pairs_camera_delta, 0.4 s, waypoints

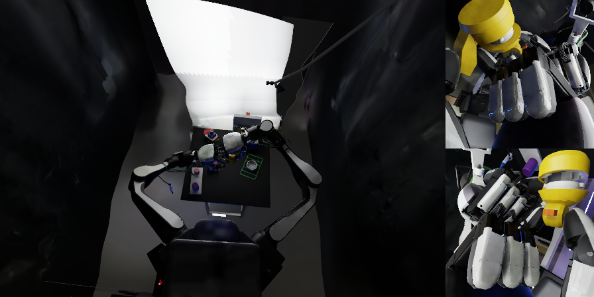R 47 46 1181, -7 90 42, 100 3 9, 20, tips 40 95 67, 43 48 72, 23 74 5, 38 72 -10, 49 71 -26. L 6 87 1216, 65 75 9, 64 -48 -59, 15, tips 34 -93 72, 35 -50 74, 17 -76 7, 31 -76 -4, 42 -80 -24. Camera 1272, 0 -51 -86

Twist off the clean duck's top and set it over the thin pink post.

R: position x=+14 y=-13 z=-6 rotation rx=+0.1 ry=+0.1 rz=+0.7 grip=-20 thumb thumb_x=+0 thumb_y=+0 thumb_z=+0 index index_x=+0 index_y=+0 index_z=+0 | L: position x=+1 y=-2 z=-3 rotation rx=-0.1 ry=+1.9 rz=-0.9 grip=-15 thumb thumb_x=+0 thumb_y=-1 thumb_z=+0 index index_x=+0 index_y=+0 index_z=+0
